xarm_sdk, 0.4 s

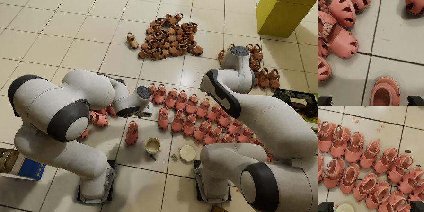R 323 -312 322, -1 -1 -100, 3 -100 1, 78. L 292 135 133, 6 31 -95, 2 -95 -31, 78. Camera -182 -6 1109, 48 -1 -88, 0 -100 1
right.set_servo_cartesian([323.2, -312.4, 321.9, 179.5, 0.4, 1.6])
right.set_gripper_position(849)
left.set_servo_cartesian([291.7, 135.0, 132.6, -162.1, -3.9, -0.1])
left.set_gripper_position(848)

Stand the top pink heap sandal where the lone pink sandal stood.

left.set_servo_cartesian([291.5, 136.6, 135.6, -162.0, -4.1, -0.2])
left.set_gripper_position(850)
